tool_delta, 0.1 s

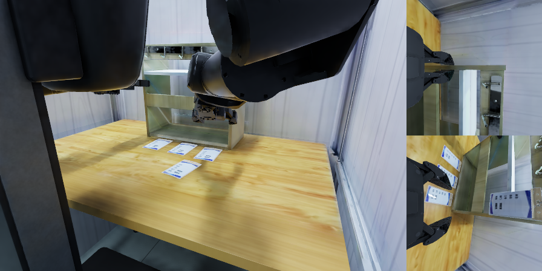R 46 199 743, 16 52 84, 98 0 -19, 83. L -245 90 992, 42 12 90, 91 0 -42, 13. Camera 329, 0 31 95, 100 0 0

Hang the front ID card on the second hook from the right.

R473491500497484502501 L500500500500500500487
